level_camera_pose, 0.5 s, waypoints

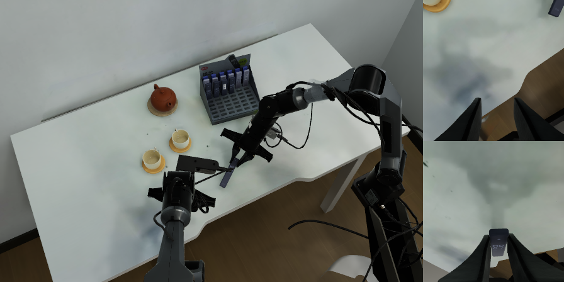R 77 1063 612, -42 87 -25, 87 31 -37, 17. L -71 974 437, -4 97 26, 99 7 -14, 31. Camera 1123, 0 84 54, 100 0 0
R519766403458587475587531463017 L482744359496597526599507486031

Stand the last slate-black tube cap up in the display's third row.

R526753432440575526577563496002
